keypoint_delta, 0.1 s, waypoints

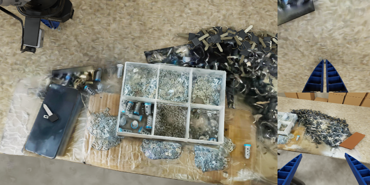R 476 688 -68, -4 59 81, 100 -3 7, 102. L -177 846 411, 0 100 0, -99 0 14, 4. Camera 875, 5 96 27, 100 -5 0

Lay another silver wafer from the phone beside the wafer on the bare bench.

L499503505506500498497500500
